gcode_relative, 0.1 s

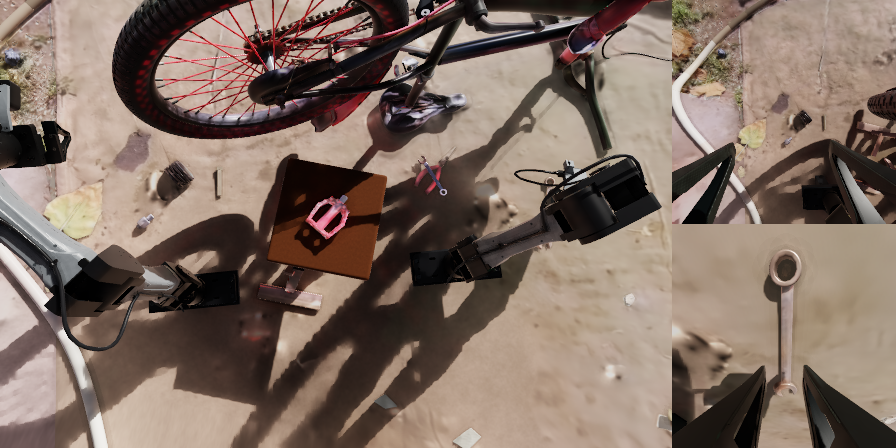R 111 -597 47, -1 1 -100, -25 -97 -1, 40. L 276 473 424, 50 1 -87, -2 -100 -2, 98. Camera -46 -21 1158, 16 -2 -99, -10 -100 0

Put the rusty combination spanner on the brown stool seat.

T1 G91 G1 X-0.2 Y-1.1 Z-3.3 A-0.1 B0.0 C-0.4 S40.2
